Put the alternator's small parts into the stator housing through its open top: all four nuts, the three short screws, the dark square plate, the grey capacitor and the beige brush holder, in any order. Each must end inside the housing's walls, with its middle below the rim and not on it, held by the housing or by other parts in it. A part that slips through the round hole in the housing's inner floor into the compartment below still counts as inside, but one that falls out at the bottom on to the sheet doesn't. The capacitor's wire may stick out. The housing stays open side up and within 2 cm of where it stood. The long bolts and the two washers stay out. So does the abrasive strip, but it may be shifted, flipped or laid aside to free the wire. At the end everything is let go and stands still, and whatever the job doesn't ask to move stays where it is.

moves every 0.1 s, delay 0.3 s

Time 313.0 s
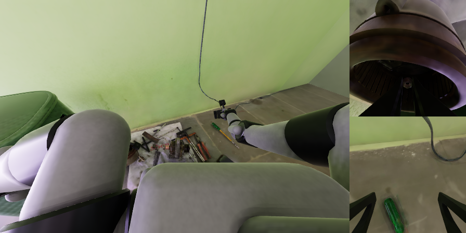C545 R601652413513567573598478503089e570576306 L410669330474596488497487401014e415560269

L498503503501500500514
L499501504501500500513
L499499504501500501509
L499500504
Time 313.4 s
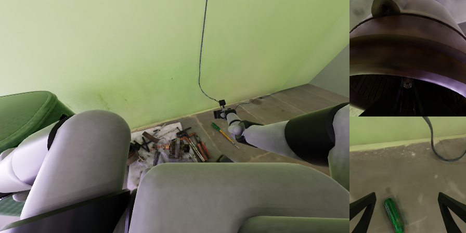C545 R601652413513567573598478503089e570576306 L410671330474596488497487401017e416562269

L499500504
L500500503
L498499502
L498500501
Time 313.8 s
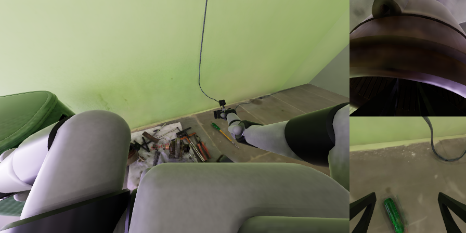C545 R601652413513567573598478503089e570576306 L410671331474596488497487401025e416562269

L498500501
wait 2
L503488502
L507475502
L512464506500500499500
L515463504500500498500
L522477504500499491500
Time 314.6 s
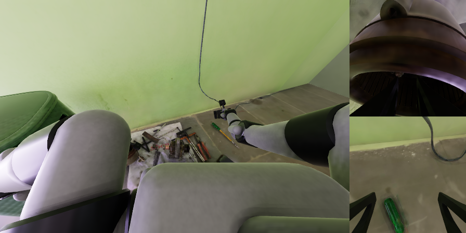C545 R601652413513567573598478503089e570576306 L412666333473596490496488401025e415560269

L527491505500499484500
L531501505500500481500
L532503507501499481500
L534506507501499480500
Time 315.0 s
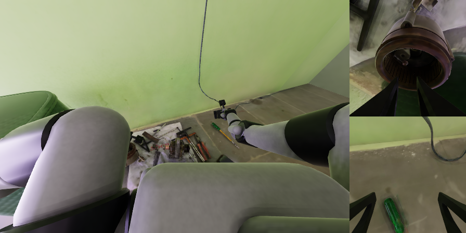C545 R601652413513567573598478503089e570576306 L421656335485598490496489401025e413553269

L535507508501499480500
L538508509501500480500
L539509509501500480500
L539512509501499482500
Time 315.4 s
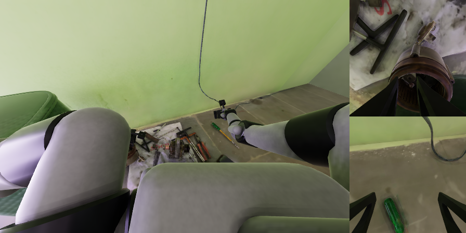C545 R601652413513567573598478503089e570576306 L432656339511599491495492400025e413555270

L539514509501499484500
L538513508501500485500
L537513509501500485500
L537515509501499485500
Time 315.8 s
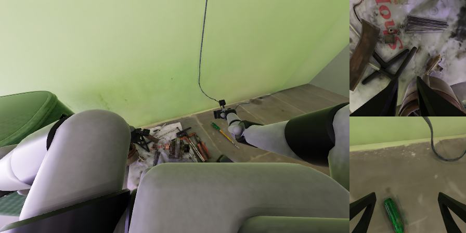C545 R601652413513567573598478503089e570576306 L446660343534594493494495400025e416563271

L538516507501499486500
L540517506500500485500
L538517507500500484500
L528513506501500488500
